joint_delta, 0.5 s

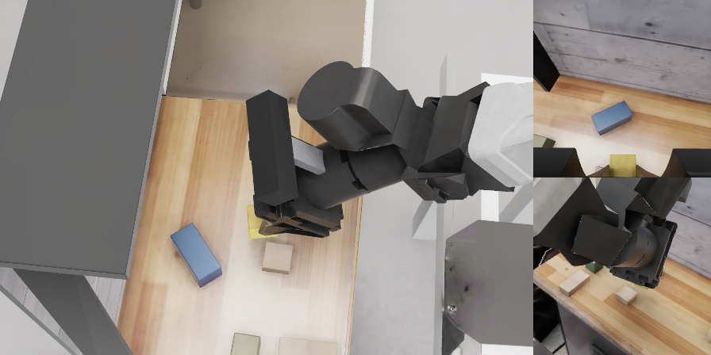R joints -13 86 33 11 -18 -17, 346 -39 69, 76 14 -64, 20 -98 1, 24. Camera 318 249 831, 4 -40 -92, -99 -11 0

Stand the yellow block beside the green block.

R666479452555706687490
